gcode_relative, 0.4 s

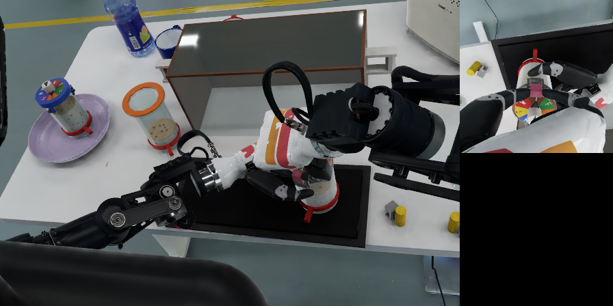R 339 -92 154, 18 -3 -98, 16 99 0, 14, tips -8 113 203, -9 152 205, -16 119 145, -37 124 145, -55 128 144. L 387 -100 88, -34 -91 -23, 94 -35 1, 65, tips -16 103 185, -14 193 188, 1 134 131, 21 141 129, 39 150 128. Camera -16 -215 715, 54 32 -77, 21 -95 -25

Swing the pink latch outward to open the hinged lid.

T1 G91 G1 X-20.1 Y3.1 Z-8.2 A-2.0 B-13.3 C-0.1 S0.0
T2 G91 G1 X2.8 Y-1.2 Z-0.4 A-0.2 B0.2 C0.1 S19.2
